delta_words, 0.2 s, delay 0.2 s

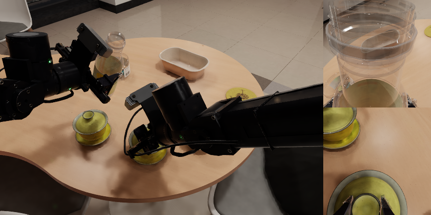R -42 422 380, -49 66 57, 75 -1 66, 28. L -131 301 481, 56 27 78, 66 42 -62, 64. Camera 510, -1 67 74, 100 2 0

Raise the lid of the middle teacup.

R down 1 away 2 tipaway 0 close 12 L right 0 tipaway 0 close 41
